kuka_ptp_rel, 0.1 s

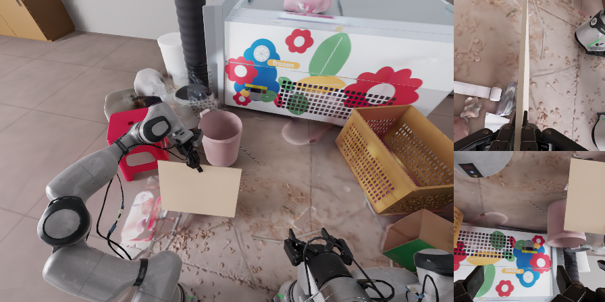R joints 94 -92 21 -156 -41 67 -105, 136 -191 539, 85 -1 -53, 0 100 -1, 89. L joints -107 -57 84 -106 23 90 55, 491 160 333, -35 -44 -83, -93 4 37, 6. Camera -46 35 1117, 64 0 -77, -1 -100 0

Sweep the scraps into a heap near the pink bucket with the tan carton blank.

L: PTP_REL {A1 3.79, A2 -0.27, A3 -3.47, A4 -2.52, A5 2.05, A6 1.85, A7 -0.25}
L: GRIP(0.0)
